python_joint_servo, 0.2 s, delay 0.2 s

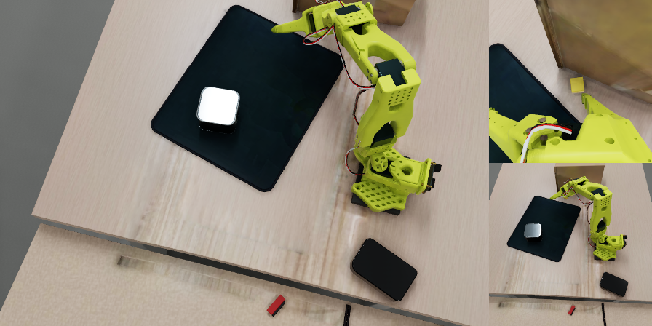R joints 58 9 17 31 91, 156 -237 47, 28 -46 -84, -86 -51 -1, 87. Camera 130 296 825, 9 -30 -95, -96 -27 0
arm.servo_j([1.007, 0.157, 0.291, 0.544, 1.581])
arm.gripper.move(0.087)

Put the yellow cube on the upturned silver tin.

arm.servo_j([1.055, 0.227, 0.167, 0.663, 1.537])
arm.gripper.move(0.088)
